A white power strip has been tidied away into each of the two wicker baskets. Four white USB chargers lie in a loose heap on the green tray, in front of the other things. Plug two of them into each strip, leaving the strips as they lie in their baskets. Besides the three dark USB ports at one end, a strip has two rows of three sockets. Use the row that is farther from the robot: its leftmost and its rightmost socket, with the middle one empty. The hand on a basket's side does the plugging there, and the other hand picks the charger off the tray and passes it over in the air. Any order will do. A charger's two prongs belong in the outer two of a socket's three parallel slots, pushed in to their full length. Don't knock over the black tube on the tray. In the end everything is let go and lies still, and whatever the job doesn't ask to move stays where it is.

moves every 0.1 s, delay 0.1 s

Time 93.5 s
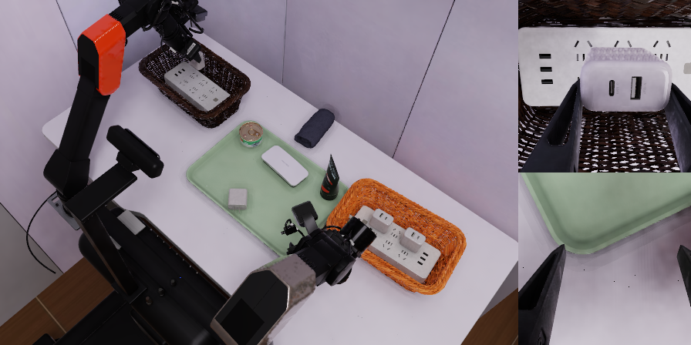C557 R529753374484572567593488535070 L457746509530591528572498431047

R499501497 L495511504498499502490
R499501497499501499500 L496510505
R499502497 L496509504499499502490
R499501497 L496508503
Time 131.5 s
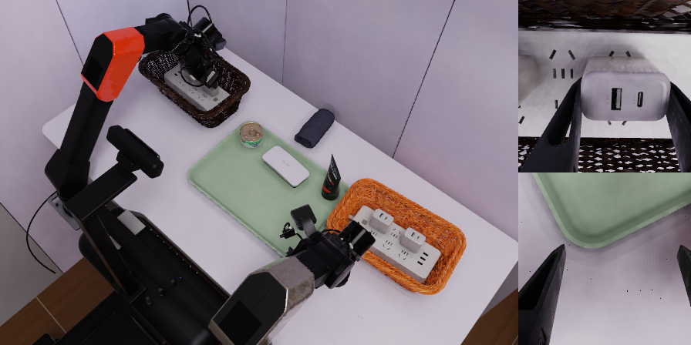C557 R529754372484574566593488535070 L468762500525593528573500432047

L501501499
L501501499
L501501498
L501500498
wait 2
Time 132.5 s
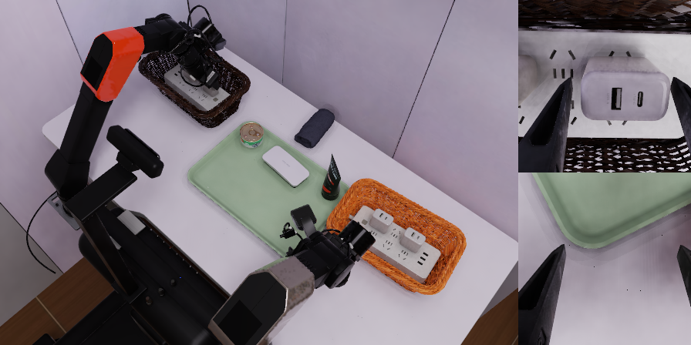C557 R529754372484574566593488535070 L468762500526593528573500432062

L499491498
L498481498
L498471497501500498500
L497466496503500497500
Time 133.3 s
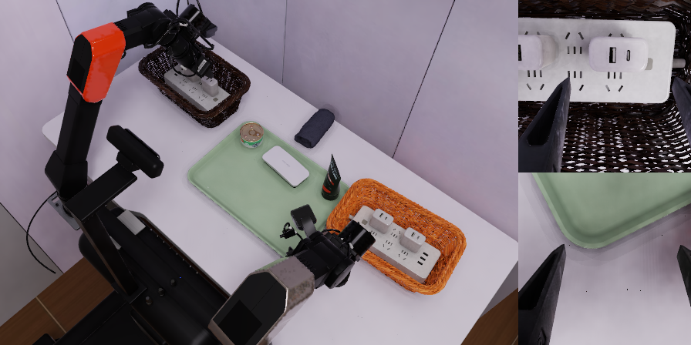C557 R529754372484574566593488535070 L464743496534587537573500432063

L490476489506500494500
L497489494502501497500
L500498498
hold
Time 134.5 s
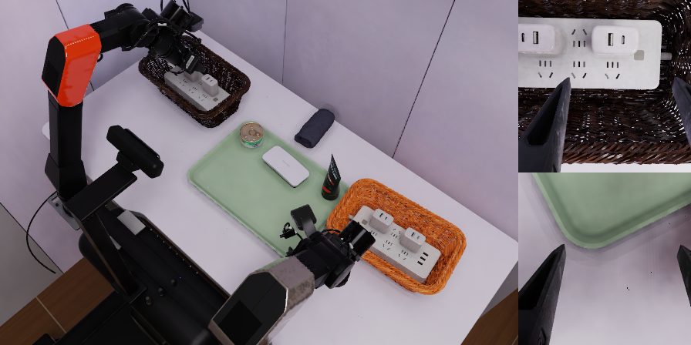C557 R529754372484574566593488535070 L461737494539582541573500432063

hold
hold
hold
hold
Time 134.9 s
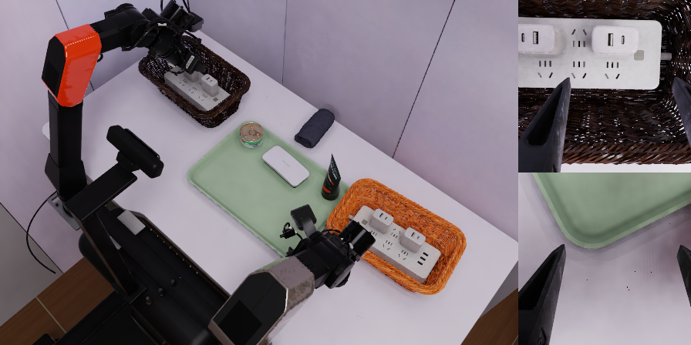C557 R529754372484574566593488535070 L461737494539582541573500432063

done
